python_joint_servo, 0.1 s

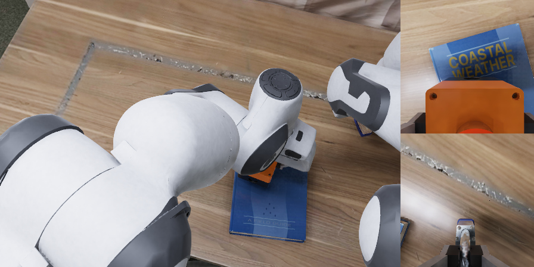R joints 6 33 -5 -106 6 141 16, 651 -235 120, 4 2 -100, 44 -90 0, 9. L joints -33 24 4 -124 -4 147 29, 494 -22 105, -2 -1 -100, -16 -99 1, 72. Camera 71 8 1038, 43 11 -90, 24 -97 0
right.servo_j([0.110, 0.577, -0.091, -1.855, 0.106, 2.469, 0.280])
right.gripper.move(0.009)
left.servo_j([-0.574, 0.426, 0.071, -2.159, -0.078, 2.572, 0.498])
left.gripper.move(0.072)

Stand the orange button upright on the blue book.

right.servo_j([0.111, 0.579, -0.090, -1.852, 0.106, 2.468, 0.280])
right.gripper.move(0.000)
left.servo_j([-0.637, 0.431, 0.069, -2.167, -0.055, 2.590, 0.404])
left.gripper.move(0.067)
